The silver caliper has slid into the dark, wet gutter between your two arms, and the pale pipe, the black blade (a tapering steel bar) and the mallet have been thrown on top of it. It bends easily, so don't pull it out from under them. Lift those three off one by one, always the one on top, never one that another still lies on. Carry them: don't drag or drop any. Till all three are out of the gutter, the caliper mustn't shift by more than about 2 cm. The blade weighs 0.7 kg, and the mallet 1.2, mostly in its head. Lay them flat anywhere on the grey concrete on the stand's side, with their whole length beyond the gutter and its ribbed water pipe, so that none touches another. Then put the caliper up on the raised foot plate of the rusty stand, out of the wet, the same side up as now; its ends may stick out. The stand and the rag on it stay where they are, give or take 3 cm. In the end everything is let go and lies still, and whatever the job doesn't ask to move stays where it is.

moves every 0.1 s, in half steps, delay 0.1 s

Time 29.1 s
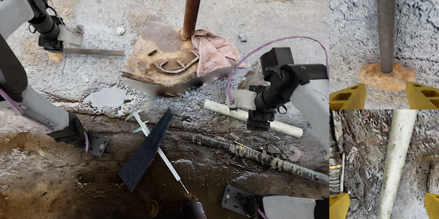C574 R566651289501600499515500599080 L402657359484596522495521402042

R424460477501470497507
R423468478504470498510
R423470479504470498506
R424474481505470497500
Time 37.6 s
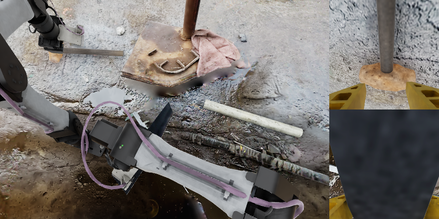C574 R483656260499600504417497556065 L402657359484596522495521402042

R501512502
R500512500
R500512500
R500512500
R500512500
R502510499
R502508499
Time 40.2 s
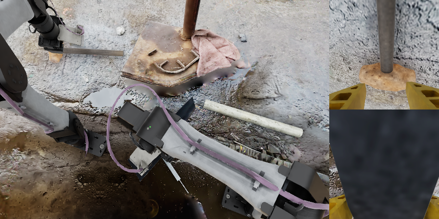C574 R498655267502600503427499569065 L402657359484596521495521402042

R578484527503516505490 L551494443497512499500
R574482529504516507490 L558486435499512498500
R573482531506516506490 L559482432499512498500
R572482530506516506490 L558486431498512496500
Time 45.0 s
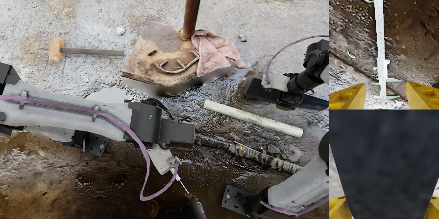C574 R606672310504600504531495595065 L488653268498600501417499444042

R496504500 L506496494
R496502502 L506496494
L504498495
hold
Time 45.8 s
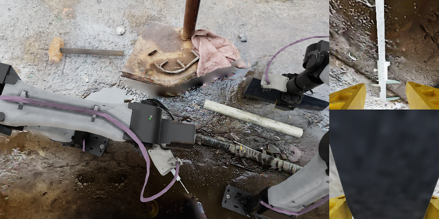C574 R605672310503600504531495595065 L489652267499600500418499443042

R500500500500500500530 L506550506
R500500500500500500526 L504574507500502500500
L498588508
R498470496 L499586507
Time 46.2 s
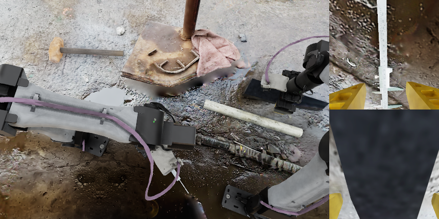C574 R605672311503600505531495595094 L490659267499600500418499443042

R497440495 L506584506
R498412492 L506570506
R496398488 L505558504
R492416481 L505540504
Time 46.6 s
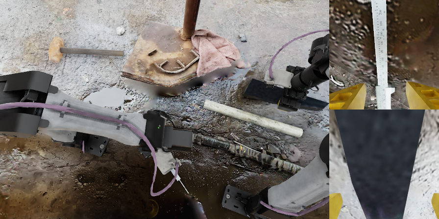C574 R606664312504600507531492595094 L490671267498600500418499443042

R491452475493500504500 L501534506
R490486472488500504500 L497536506
R491500475488500504500 L490530507
R493500483493500504500 L488522507
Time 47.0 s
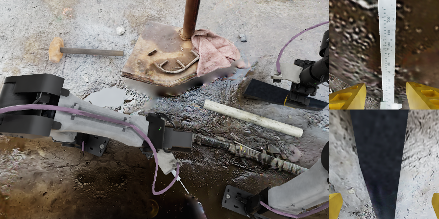C574 R605656311504600507531492595094 L492676267501600500417501444042

R496500488495500503500 L488512507
R497500490 L488510507
R496500493 L484510508
R498500496 L483510507500504504500
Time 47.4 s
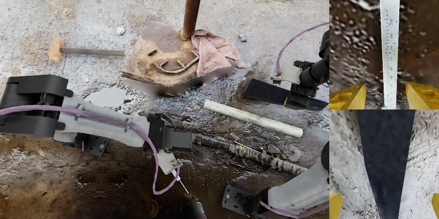C574 R605656310503600505531494595094 L492677267502600500417501444042

L485508506
L487506505
L487506505502502504460
L487506505503500505460
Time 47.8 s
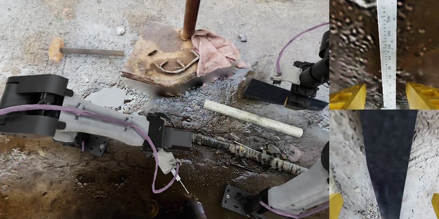C574 R605656310503600504531495595094 L491677267501600499417500445031

L489506506503500505480
L492506506502500504488
L491506505504500503488
L491506505504500503488
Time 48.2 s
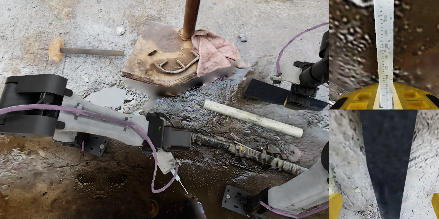C574 R605656310503600504531495595094 L491677267501600498416500445013

L492488506
L492470506
L491454505
L494442506
L505434504
L515440503502498495490
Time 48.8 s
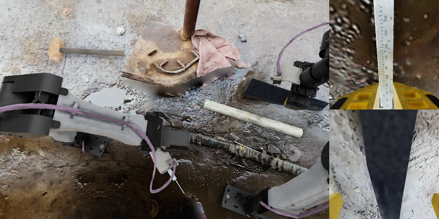C574 R605656310503600504531495595094 L488675267497600499416497445013

L515446503503498494490
L511452503
L511450503502498495490
L515448503502498492490
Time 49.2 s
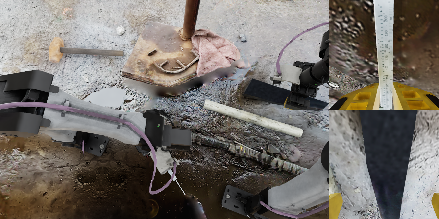C574 R605656310503600504531495595094 L488671267496600499416496445013

L518448504502498492490
L517450502502498492490
L515454503502500492490
L514460504502498492490
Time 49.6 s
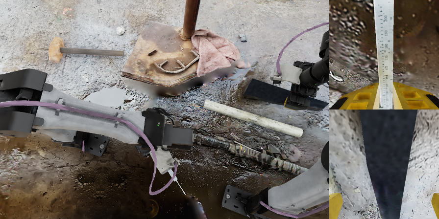C574 R605656310503600504531495595094 L488668267496600499416496445013

L514464504502498492490
L515466503502498492490
L517466502502498490490
L520466503502500490490
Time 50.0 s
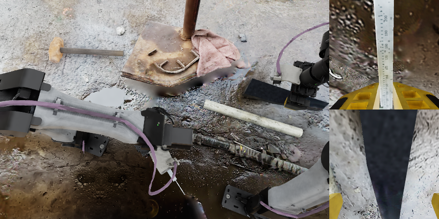C574 R605656310503600504531495595094 L488667267495600499417495445013

L517472502502500490490
L509484504502498495490
L499496503
hold
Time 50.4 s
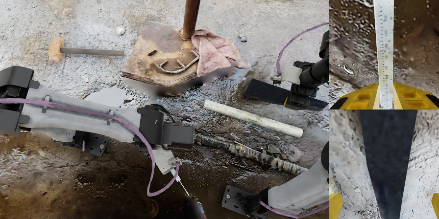C574 R605656310503600504531495595094 L490663267500600499416499445013

hold
hold
hold
L501476502502484499490
L502450504503470501490
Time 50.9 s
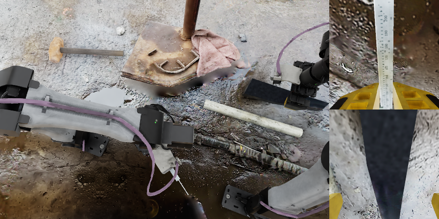C574 R605656310503600504531495595094 L490663268499600500417499444013

L500430509503456501490
L496424514503448501490
L483432520503444505490
L475442525502442508490
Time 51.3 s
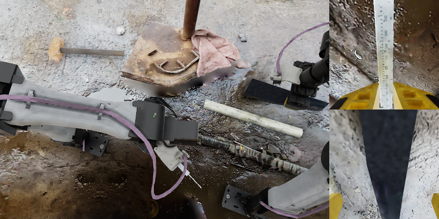C574 R605656310503600504531495595094 L492652269502600501429502429013

L474448527501440511490
L476450531500440509490
L477452533502442508490
L478456535502442508490
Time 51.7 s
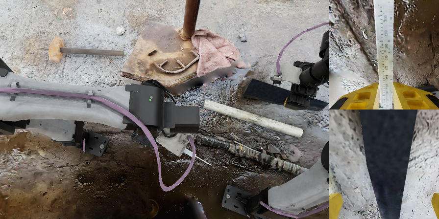C574 R605656310503600504531495595094 L490644274499600501453500412013

L476460535502442508490
L477464537499442507490
L476468540499442507490
L478470539499444507490
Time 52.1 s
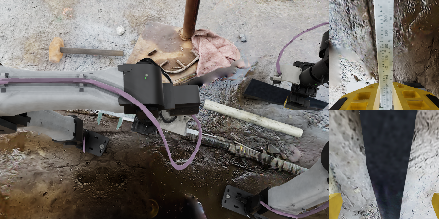C574 R605656310503600504531495595094 L488638280496600501482500402013

L478472539499444507490
L479476538498446505490
L480482540498444508490
L482484539498444508490
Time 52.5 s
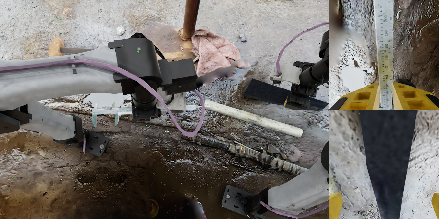C574 R605656310503600504531495595094 L485633288495600500511501401013

L485486540495446507490
L487492539493446508490
L488498541494446510490
L489500540491446509490
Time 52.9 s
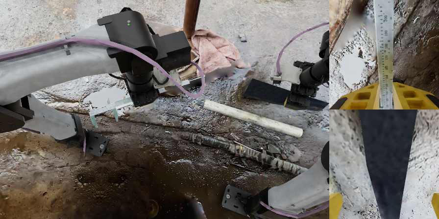C574 R605656310503600504531495595094 L483629296495600499539501408013

L489502540492446506490
L490502541491444505490
L491502543493444504490
L495502546492444502490
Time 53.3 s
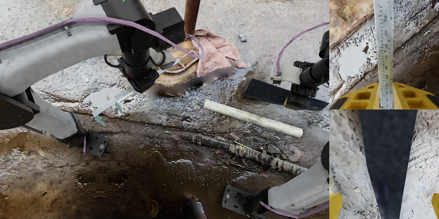C574 R605656310503600504531495595094 L481628304495600497564501423013

L497506549492446502490
L496508552492446502490
L496510556492446502490
L499510562494446501490
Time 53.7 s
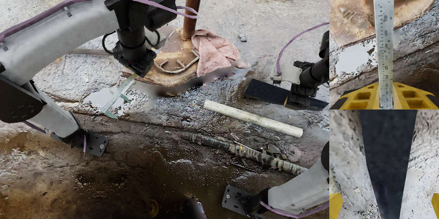C574 R605656310503600504531495595094 L479627314497600495583500445013

L500510568496458500490
L503512573496472500490
L504516577496486500490
L505520579496494500490
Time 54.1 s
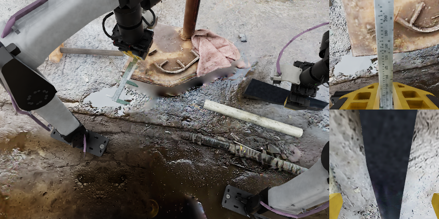C574 R605656310503600504531495595094 L478627326499600496594500465013

L505524579497502499490
L505526579497506499490
L508532579497508499490
L511536580497508499490
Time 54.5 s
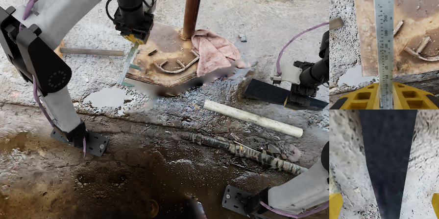C574 R605656310503600504531495595094 L478629340500600497595499469013

L512546575496508502490
L513554572496508502490
L513566563493506504490
L511574560491506505490
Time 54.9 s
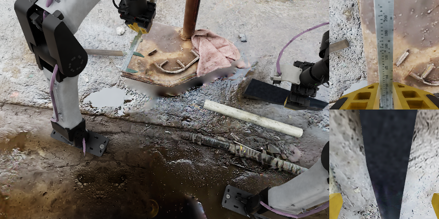C574 R605656310503600504531495595094 L480634353501600497595499468013

L510560540493506504490
L507560526491506505490
L507556514491506505490
L507558514491506505490
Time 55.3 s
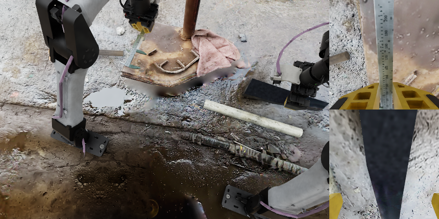C574 R605656310503600504531495595094 L480642359498600494595500468013

L507552512491504505490
L505550509493504504490
L504542507
L503540505
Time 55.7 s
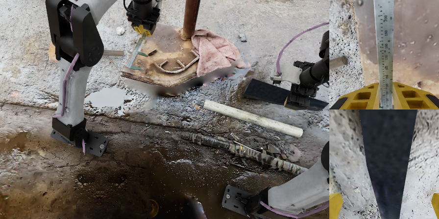C574 R605656310503600504531495595094 L481647360497600491595500467013

L500542500
L499544498495502503490
L499542498495502503490
L499542498
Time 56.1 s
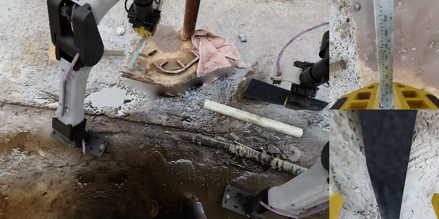C574 R605656310503600504531495595094 L481650360497600491594500467013

L499538498
L499532498
L499524498
L499522498
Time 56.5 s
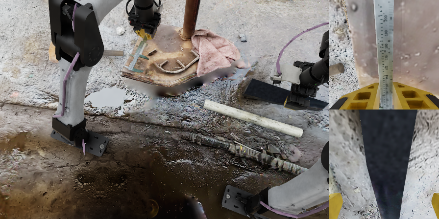C574 R605656310503600504531495595094 L482652360497600491594500467013

L498520496
L497520495
L497520495
L498516496
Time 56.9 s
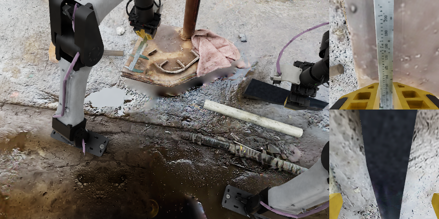C574 R605656310503600504531495595094 L481653360497600491594500467013

L499512498
L500510500
L500506500
hold
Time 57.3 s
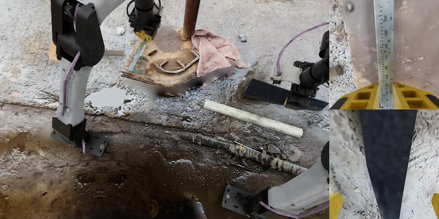C574 R605656310503600504531495595094 L481655360496599490594500466013

hold
L500500500500500500515
L500500500500500500515
L500500500500500500512
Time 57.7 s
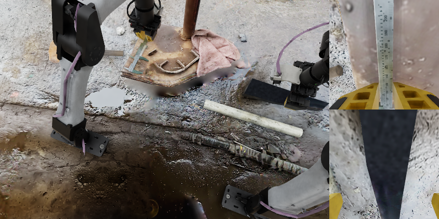C574 R605656310503600504531495595094 L481655360496599489594501466020

hold
hold
hold
L499476503
L500452504
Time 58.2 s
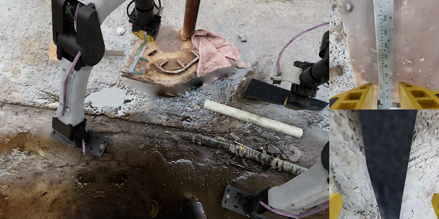C574 R605656310503600504531495595094 L481655360496599489594501466026

L502424508510500493500
L501410506517500489500
L498408501520502487500
L502390504529502482500
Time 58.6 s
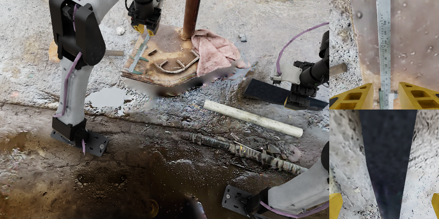C574 R605656310503600504531495595094 L482648362498600492594500466026

L504404507527500483500
L504428507520500487500
L506458506513500491500
L506476506508500494500
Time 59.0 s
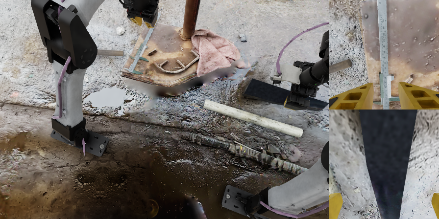C574 R605656310503600504531495595094 L482638362503600501594498466026

L504478507509500495500
L504478507509500495500
L504478507509500495500
L506478506508500494500
L505480504506500494500
L502484504505500497500
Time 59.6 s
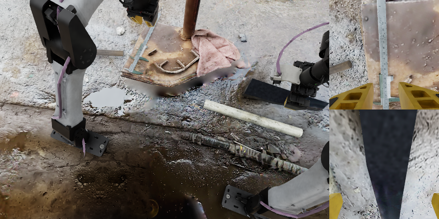C574 R605656310503600504531495595094 L482637362504600503594497466026

L501492502
hold
hold
L499504498
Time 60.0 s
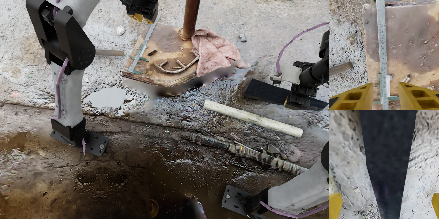C574 R605656310503600504531495595094 L482635363505600505594497466026

L499504498
L499504498
L499504498
L499504498
L499504498
L499504498
L499504498
L499504498
L499504498
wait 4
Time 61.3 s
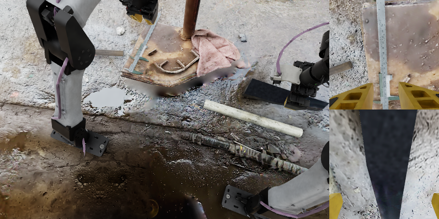C574 R605656310503600504531495595094 L482635363505600504594497466026

hold
hold
hold
hold
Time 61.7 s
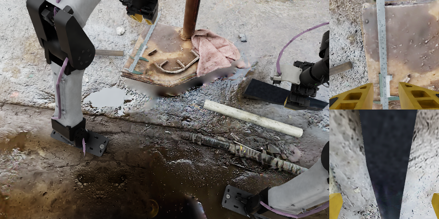C574 R605656310503600504531495595094 L482635363505600504594497466026

done
